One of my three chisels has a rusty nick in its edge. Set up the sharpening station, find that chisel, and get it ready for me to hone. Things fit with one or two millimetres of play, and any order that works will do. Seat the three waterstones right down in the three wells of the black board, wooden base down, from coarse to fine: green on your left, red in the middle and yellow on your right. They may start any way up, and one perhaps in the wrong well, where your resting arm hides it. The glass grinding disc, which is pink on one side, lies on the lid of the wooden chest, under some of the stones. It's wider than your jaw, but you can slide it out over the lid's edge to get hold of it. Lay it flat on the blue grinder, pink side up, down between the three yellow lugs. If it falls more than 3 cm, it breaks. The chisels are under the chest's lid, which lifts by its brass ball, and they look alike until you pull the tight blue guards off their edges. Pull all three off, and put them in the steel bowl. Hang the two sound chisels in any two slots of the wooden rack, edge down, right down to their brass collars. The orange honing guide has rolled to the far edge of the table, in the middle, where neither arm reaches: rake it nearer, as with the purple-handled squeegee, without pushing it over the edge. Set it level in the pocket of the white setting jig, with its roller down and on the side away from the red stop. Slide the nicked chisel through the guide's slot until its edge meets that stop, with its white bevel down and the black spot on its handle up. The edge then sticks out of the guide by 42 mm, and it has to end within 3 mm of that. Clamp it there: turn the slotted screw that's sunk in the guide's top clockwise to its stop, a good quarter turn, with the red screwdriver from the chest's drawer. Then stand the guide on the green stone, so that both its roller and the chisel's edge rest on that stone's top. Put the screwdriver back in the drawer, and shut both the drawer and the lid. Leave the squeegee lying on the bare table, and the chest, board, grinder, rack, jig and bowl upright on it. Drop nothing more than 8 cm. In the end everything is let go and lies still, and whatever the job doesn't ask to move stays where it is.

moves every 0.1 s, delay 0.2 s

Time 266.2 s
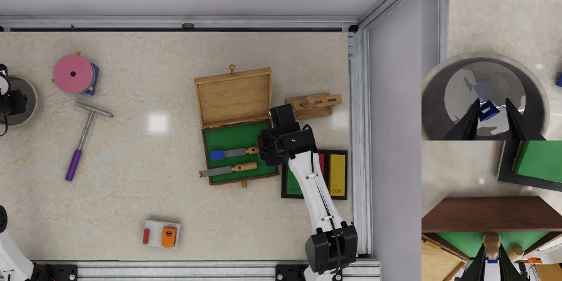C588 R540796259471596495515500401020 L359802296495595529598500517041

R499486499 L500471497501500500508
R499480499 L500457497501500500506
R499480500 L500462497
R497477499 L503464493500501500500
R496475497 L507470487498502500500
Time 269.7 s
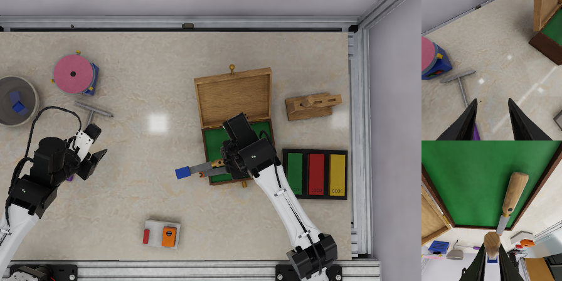C588 R515782251472595491528499404019 L429778259547577543575491434049

L546512481506517495500
R499498500 L537512484505514496500
R499498500 L537510485505514495500
R499498500 L537510485506514495500
L544511481506517495500
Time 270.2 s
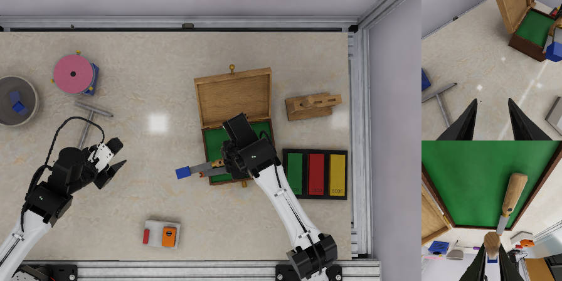C588 R515782251472596491528499404019 L442778255557572540564492423049

L537512483504515496500
L537513484504515495500
L537517484504515495500
L542520481504516496500
L537524482502514497500
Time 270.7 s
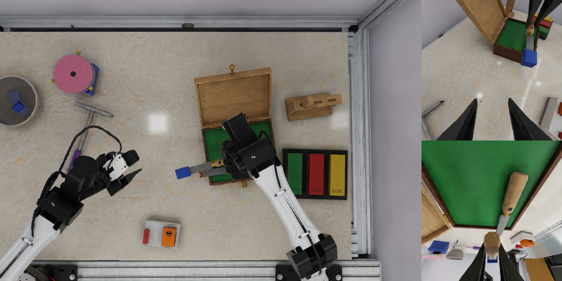C588 R515782251472596491528499404019 L454775250567565536551496414049

L532525485502512498500
L526524488501510498500
L525523488501510498500
L523524488500510499500
L520524490500509499500
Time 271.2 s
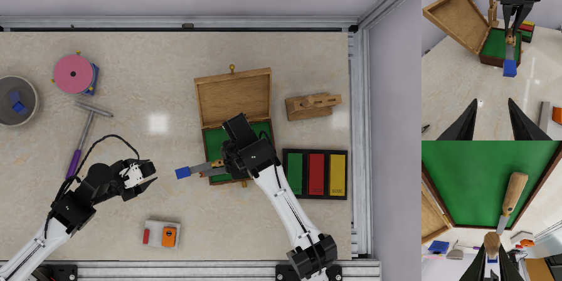C588 R515782251472596491528499404019 L465775244574560530539498408049

L517523491500508499500
L517521492500507499500
L516520493500506499500
L516521492500506500500
L516521493500506500500
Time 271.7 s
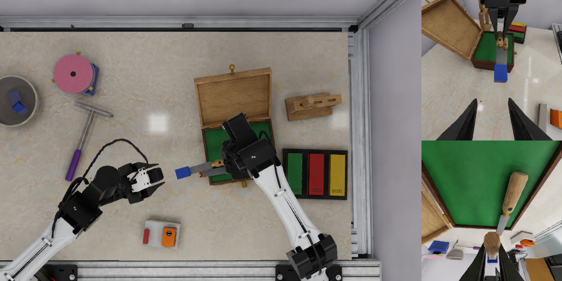C588 R515782251472596491528499404019 L470776242577558526533499406049

L513521495500505500500
L510520496499505500500
L508519498499504500500
L508518498499503500500
L507519499499503500500
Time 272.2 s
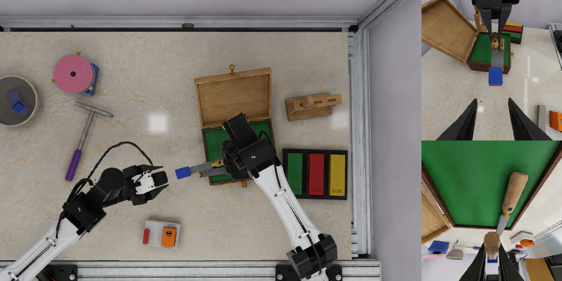C588 R515782251472596491528499404019 L472776240578558524530500405049

L507519499
L506518498
L503512497
L501505497
L500502497
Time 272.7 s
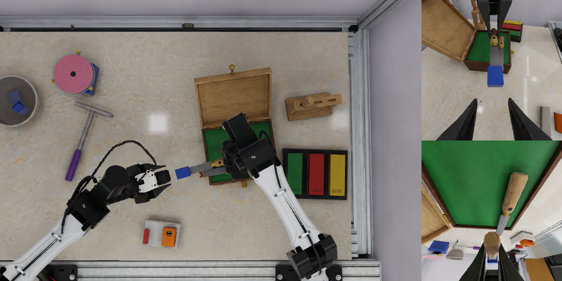C588 R515782251472596491528499404019 L474780241578558522528499404049

L499502498
L498502498
L498501499
hold
hold
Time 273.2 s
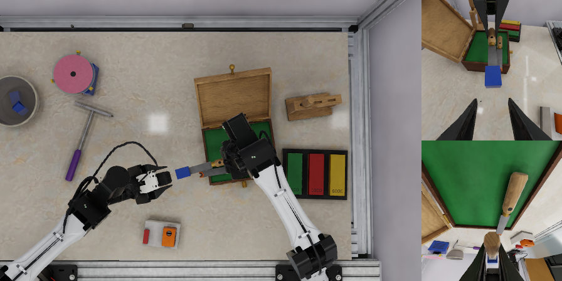C588 R515782251472596491528499404019 L474781240579558522527499404049

hold
L509499503500500499494
L517498505500500498494
L523498506
L524494509501500497500
L522491511502498496500
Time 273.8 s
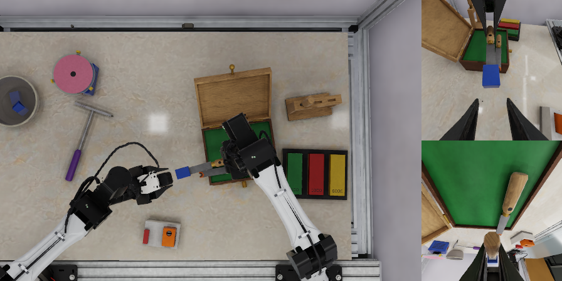C588 R515782251472596491528499404019 L476783239578559520525498403044

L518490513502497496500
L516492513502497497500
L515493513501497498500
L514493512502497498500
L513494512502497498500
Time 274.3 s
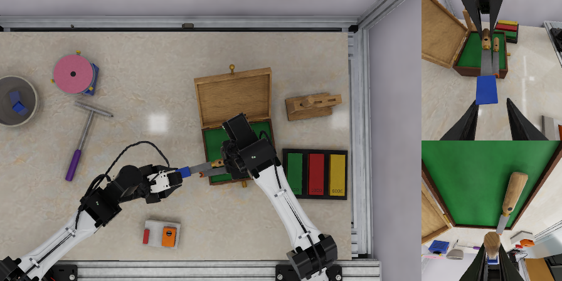C588 R515781251472596491528500404019 L482784240580557518524498403044

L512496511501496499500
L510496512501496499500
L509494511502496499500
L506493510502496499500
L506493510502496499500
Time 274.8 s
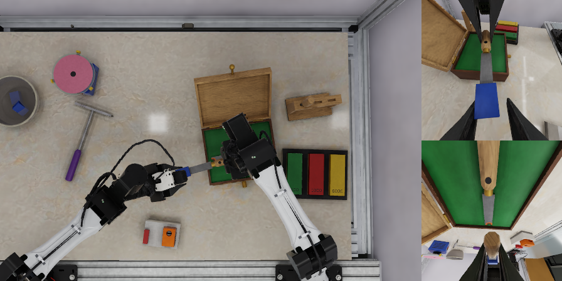C588 R515781251472596491528500404019 L484784241580557518524498403044

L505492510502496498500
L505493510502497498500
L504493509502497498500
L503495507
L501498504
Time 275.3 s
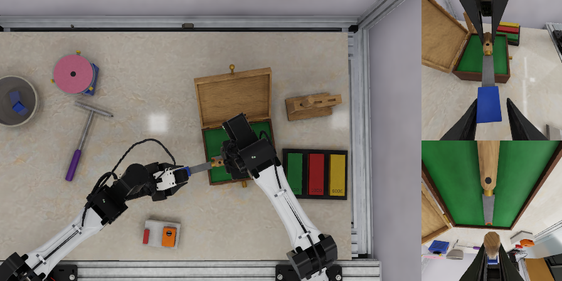C588 R515781251472596491528500404019 L485783242580556520525499403044

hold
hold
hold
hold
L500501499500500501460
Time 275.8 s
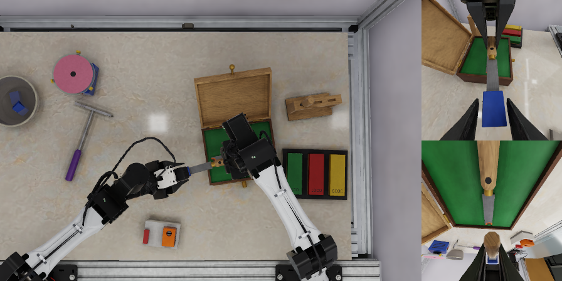C588 R515781251472596491528500404019 L486782243580556522527499404044

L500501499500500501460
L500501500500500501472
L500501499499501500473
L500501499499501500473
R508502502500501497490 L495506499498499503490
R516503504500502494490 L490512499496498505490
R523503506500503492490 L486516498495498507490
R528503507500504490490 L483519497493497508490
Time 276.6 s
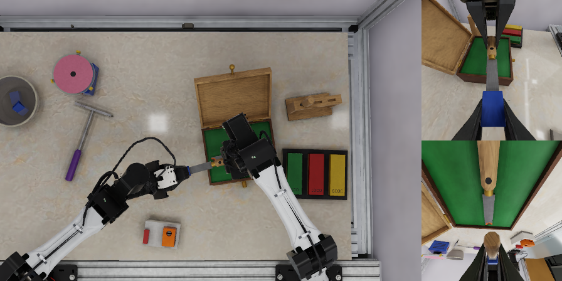C588 R515781251472596492527500404019 L486783243580556522527499404028

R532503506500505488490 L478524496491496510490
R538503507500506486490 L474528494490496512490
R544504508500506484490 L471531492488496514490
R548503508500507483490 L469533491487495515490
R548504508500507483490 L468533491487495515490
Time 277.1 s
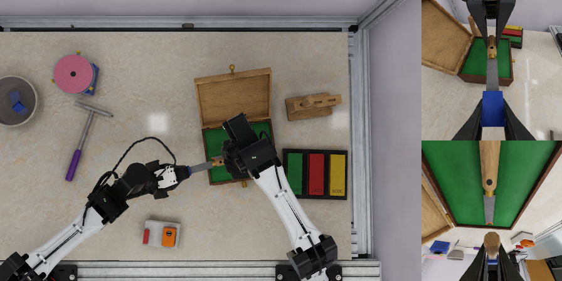C588 R516780251473596493527500404019 L486782244580555522527500404028

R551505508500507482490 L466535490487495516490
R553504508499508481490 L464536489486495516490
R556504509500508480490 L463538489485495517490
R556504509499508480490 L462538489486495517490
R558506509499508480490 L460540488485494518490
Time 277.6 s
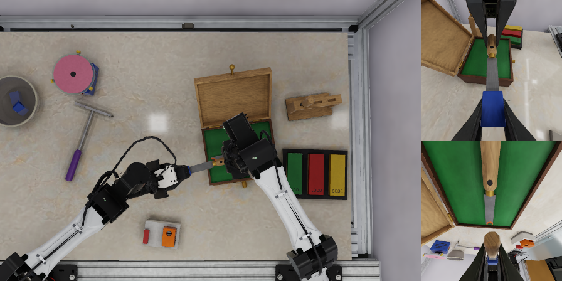C588 R516779252474596493527501404019 L486781244580555522527500404028

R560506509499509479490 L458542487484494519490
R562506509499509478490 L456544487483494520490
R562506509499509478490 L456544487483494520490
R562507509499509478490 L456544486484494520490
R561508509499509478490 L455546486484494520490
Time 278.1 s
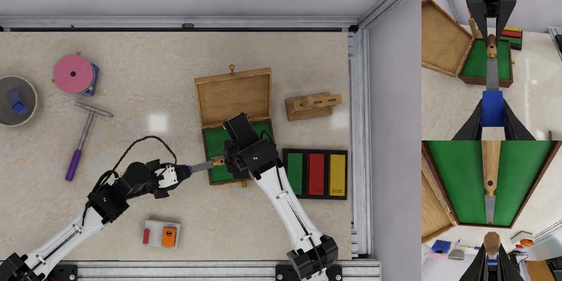C588 R516778252474596494527501404019 L487780244580555522527499404028

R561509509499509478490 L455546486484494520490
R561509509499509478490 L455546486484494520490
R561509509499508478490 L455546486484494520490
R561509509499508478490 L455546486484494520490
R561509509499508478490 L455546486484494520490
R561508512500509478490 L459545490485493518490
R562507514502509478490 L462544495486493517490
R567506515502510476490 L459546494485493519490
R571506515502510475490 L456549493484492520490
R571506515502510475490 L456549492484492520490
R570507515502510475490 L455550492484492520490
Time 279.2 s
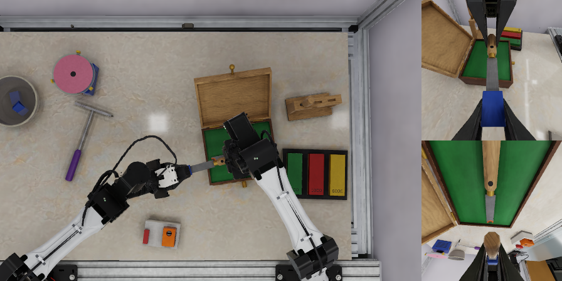C588 R517777252475597494527501404019 L487779244580555522527499404028

R573507515502510474490 L453551491483492521490
R573507515502510474490 L453552491483492521490
R573507515502510474490 L453552491483492521490
R571506515502510474490 L452551491483492521490
R568504514503510475490 L452548491483492520490
R552502511502508481490 L462538492487494515490
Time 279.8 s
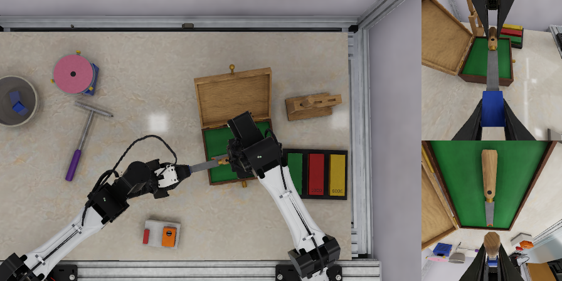C588 R525778254483598495524499403020 L483784244575562522530497405028

R530500503500504487490 L475523492491497510490
R520499499499502490490 L480517492493498508490
R518499499499502492490 L481515493493497507490
R516503498498502493490 L483513495495498506490
R515504498498502494490 L485510496496498504490
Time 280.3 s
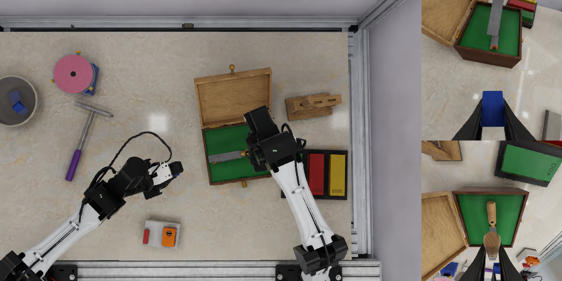C588 R536776258496600500518500402020 L476791242567572518534492406028

R513504498498502494490 L486509497496498503490
R512504498498502494490 L487508498497498503490
R512504498498502495490 L487508498497498503490
R512504499498502495490 L488507497497498503490
R510504499498502496490 L491505497498499502490
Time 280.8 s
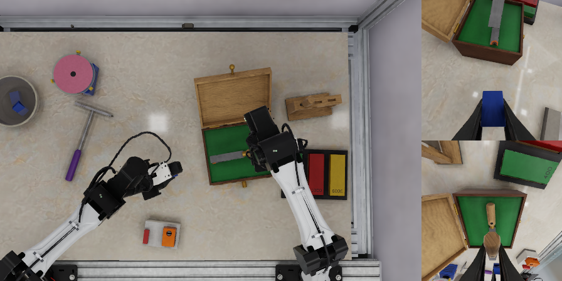C588 R537776257498600499518500402020 L474792242565574518535491407028

R507504499498502497490 L496500498
R505504500499502498490 L499496500
R504504501 L501494501
R502504501 L501494501
R500504500 L501494501
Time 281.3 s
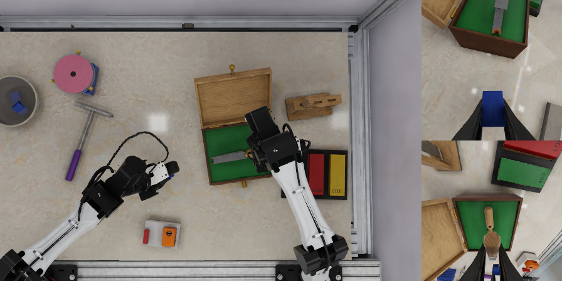C588 R539776257501600499516498401019 L472795241563576516537489408028

R499504500 L501494501
R499503499 L501496501
R499503499
R499503499
R499503500
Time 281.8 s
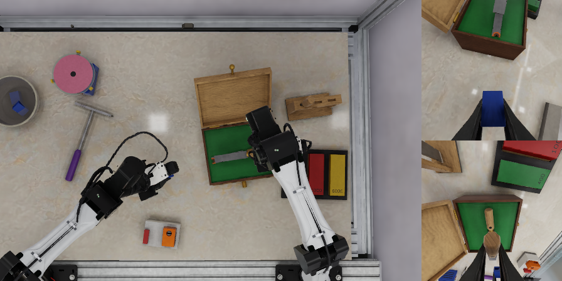C588 R540777257502600498515498401019 L472794241564575517537490407028

R499502501
R498501501
R498501502
R498500501
hold
hold
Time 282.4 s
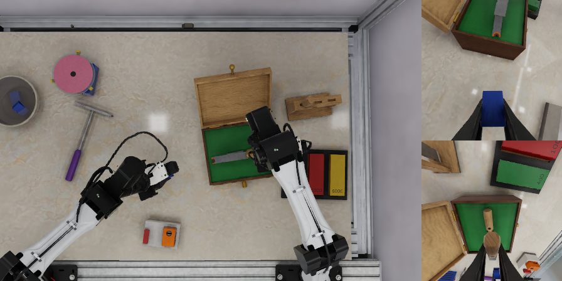C588 R540777257502600498515498401019 L472794241564575517537490407028

hold
R509492506505495505490 L487498506499496501490
R520484511509490510490 L474497512498491502490
R530475515515486513490 L462495517498487503490
R534462519521483515490 L456494517497485504490
R530456521526480514490 L455494516497485505490
R523457521527478513490 L455497514496485506490
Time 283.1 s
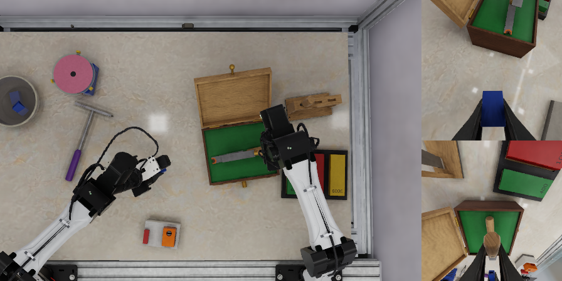C588 R550776259495600504520505402020 L463792247561576523545490412028

R521463521527477511490 L454500513495485506490
R522466522527477509490 L454501512494485506490
R523466523529477506490 L454501512494485506490
R522463523531477504490 L454500512494485506490
R521460523532478501490 L454499512494485506490
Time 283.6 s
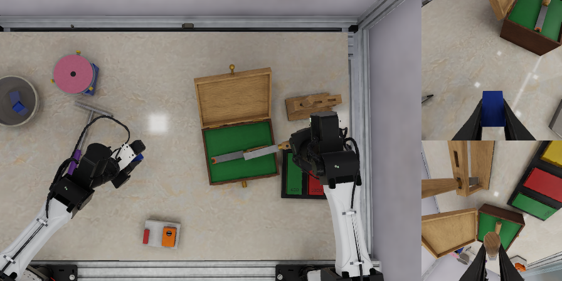C588 R562766264481595526535531412020 L447789254553579531561490422028

R520459523533478500490 L454498512494485506490
R520459524534479497490 L455496513494485505490
R521460524534479496490 L457493515495485505490
R521459524534480493490 L458489517496485504490
R521457524535480492490 L459487519497485504490
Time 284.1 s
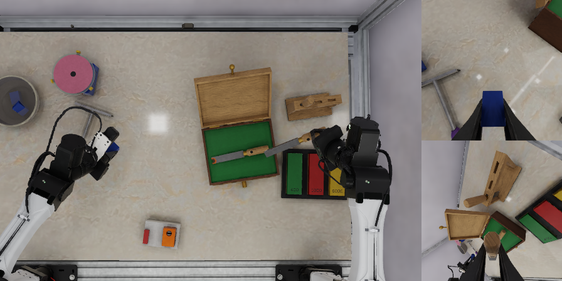C588 R573758270474584547550553432020 L429790260542584535575489435028

R521456523535481490490 L458488518497485504490
R521455523535482488490 L457490518496485504490
R521454523535483486490 L457492517495485504490
R520453522535483485490 L457493517495485505490
R520453521535484483490 L458497517494485505490
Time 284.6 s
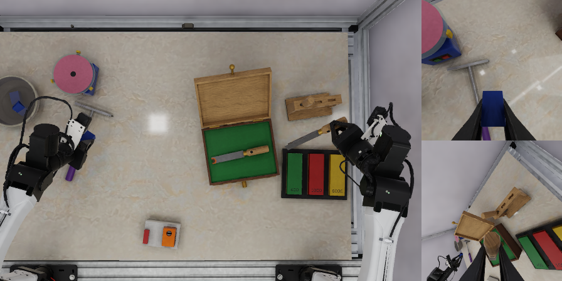C588 R583750276473571565564564458020 L413785268533585541586491450028

R520452520535485482490 L458503516492485505490
R520451519534486480490 L457506515491485504490
R520450519534486479490 L456507514490485504490
R521449518534487477490 L456505514491485504490
R521450517534487476490 L457504515491485504490
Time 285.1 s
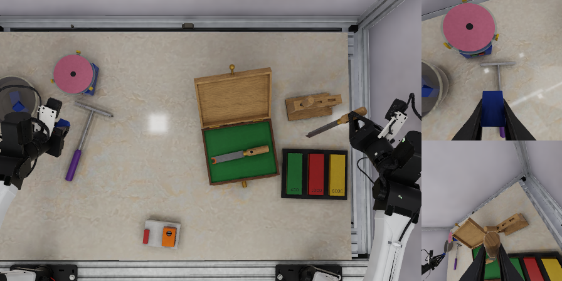C588 R593743281475556579578560483019 L396782275522587543594493467028

R519454518532489476490 L458504514491485504490
R516458521530489476490 L458505514491485504490
R508473529525491481490 L460506512491486503490
R501490537520492486490 L462507510491486503490
R498501537514494490490 L469508506491489503490
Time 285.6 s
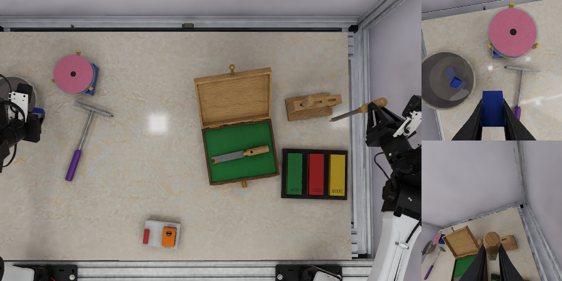C588 R600734286478539589590543504020 L380779283511590543599495485028

R497510529511496493490 L468507507491488503490
R494512521511496493490 L465506509491487502490
R494506514512497494490 L462506511491486502490
R497501512512497494490 L463507509491487502490
R497496511511498494490 L470510504490489502490
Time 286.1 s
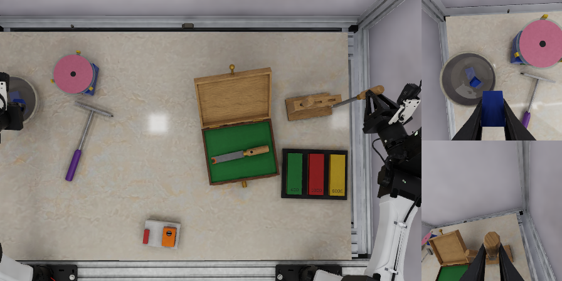C588 R601745294477537590591540507020 L367777289504591541600496499028

R497488510511498494490 L482511499491492502490
R496487509510498494490 L486511497491493501490
R496487508510498495490 L488511497492494501490
R496490508509497495490 L486509500493494501490
R496492507508497495490 L486510500494494501490
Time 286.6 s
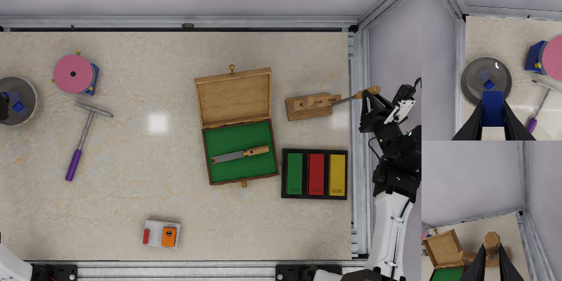C588 R602748295477535591592539508020 L359777292499593538600497508028

R496490507508497495490 L487511498493495501490
R495490507508497495490 L489511498493495501490
R495490507508498495490 L490510499494495501490
R495491507508498496490 L489511499494495501490
R495490507508498496490 L492511497494496501490
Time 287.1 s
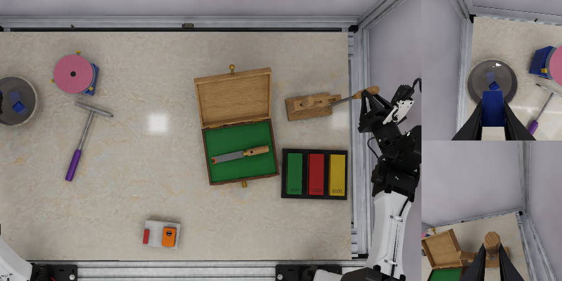C588 R602750295477535591592538508019 L355776294497593537599498513028

R496488507508497496490 L494511496494497501490
R496486507508497495490 L497512495494498501490
R496486507508497495490 L498511496495498501490
R496486507508498496490 L498511497495498501490
R496486507508498496490 L498511497495498501490
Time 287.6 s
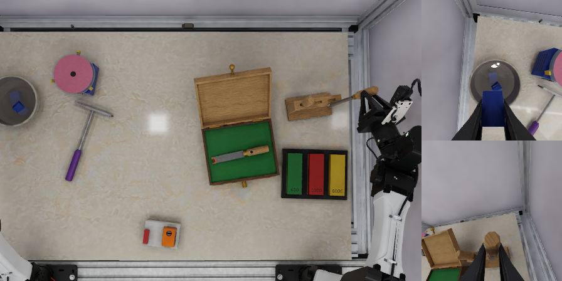C588 R601751295477535591592538508019 L353776294496594535599498515028

R496486507507498496490 L499510497496499501490
R496488506507498496490 L500508497497499500490
R497490505505498497490 L501503498
R499491503504499498490 L501501499
R500495501
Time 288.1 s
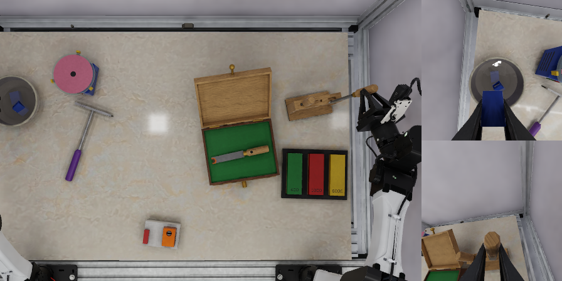C588 R600749296477531592593534512019 L353778293495595532599500517028

hold
hold
hold
hold
hold
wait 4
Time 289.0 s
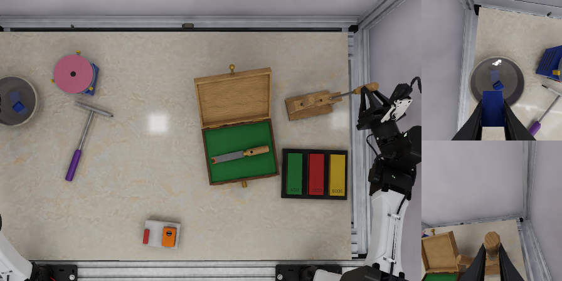C588 R600747297477529593594533513019 L353779293495595531599500517028

hold
hold
hold
hold
hold
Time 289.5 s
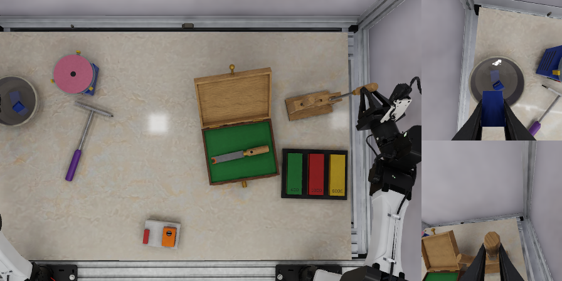C588 R600748297476530592593534513019 L353779293495595531599500517028

hold
R501498504500498500490 L500514502
R501497508499495500490 L500530503
R500498509499495500490 L499541503499500500490
R499503507498495500490 L499539504
R499509503497496500490 L498525509503500501490
R500509501497497500490 L499516509504500501490
R501508500 L499517506
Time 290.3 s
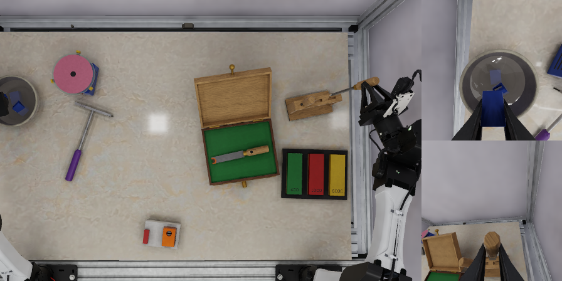C588 R599745300472530591592534518019 L353791293496596528599499517028

R502507499 L499519503
R503506500 L499520502
R503506500 L499518502
R503506500 L499517502
R503504500 L500518500
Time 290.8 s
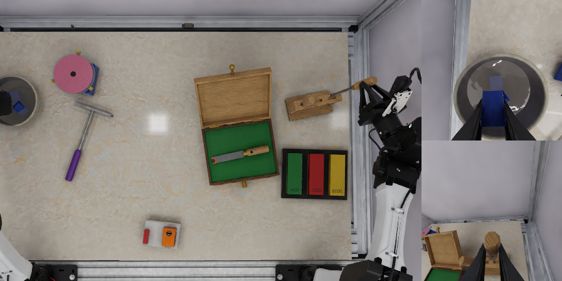C588 R599746300470531590592534519019 L352795294495595530599500517028

R502502500 L500519499
L500519499
L500516499
L500513499
L501510499
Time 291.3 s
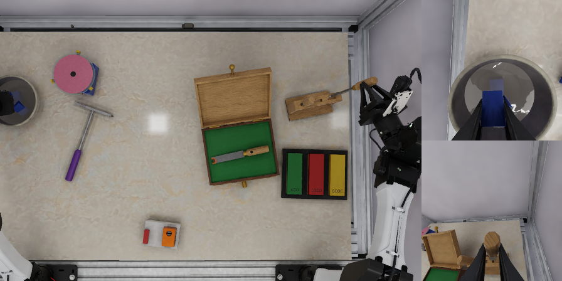C588 R599747300470531590592534519019 L352798295495595531599500517028

L501509498
L501509498
L500509498
L500507497
L500505498
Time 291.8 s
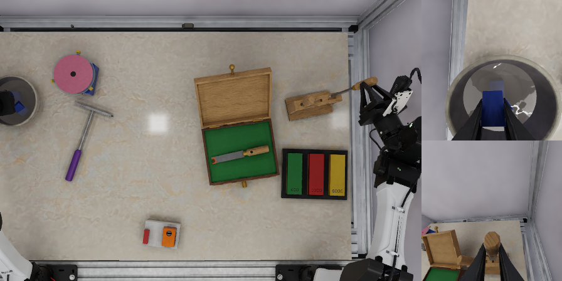C588 R599747300470531590592534519019 L352800295495595531599500517028

L500502499
hold
hold
hold
hold
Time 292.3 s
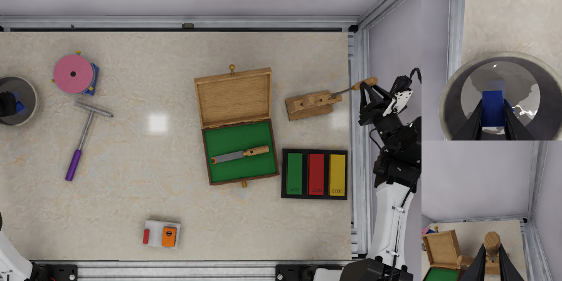C588 R599747300470531590592534519019 L352801294495595530599500517028

L500499500499500500515
L500499500499500500515
L500499500499500500514
hold
L500497500
L500496500
R500501499 L500483498500500500509
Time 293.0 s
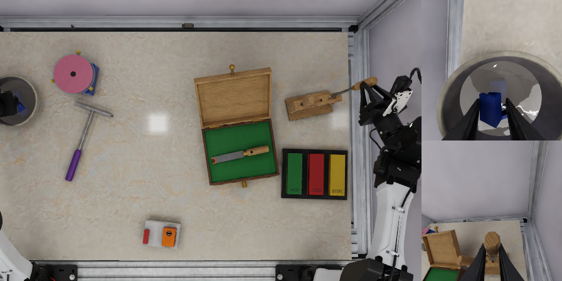C588 R599747300470531590592534519019 L352801295495595530599500517041

R500502499 L500469497501500500509
R501503499 L501456496501500500506
R500503499 L501461495
R501504499 L504456491501501500500
R500505499 L506454487501502500500
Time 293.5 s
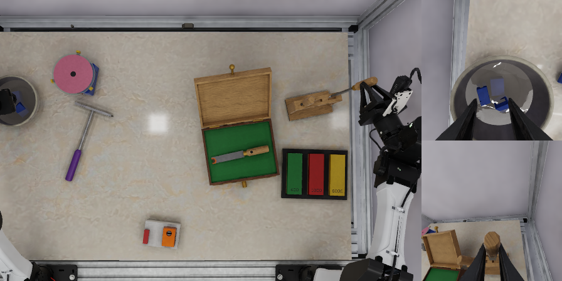C588 R599747300470531590592534519019 L352793295495595531599500517049

R500505499 L508450486502503500500
R500506499 L516453480505508500507
R500507499 L526460472506514499507
R501507499 L530471470506516499505
R501507499 L536481474508519497505
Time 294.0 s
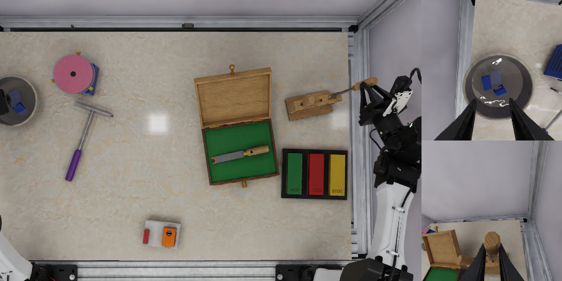C588 R599748300470532590592534519019 L354785289496596528599500515055

R501506500 L539489479510521496505
R501506500 L540496478509522496500
R500505500 L541494478511523496500
R501505500 L542490480512523496500
R501505500 L542490479512523495500
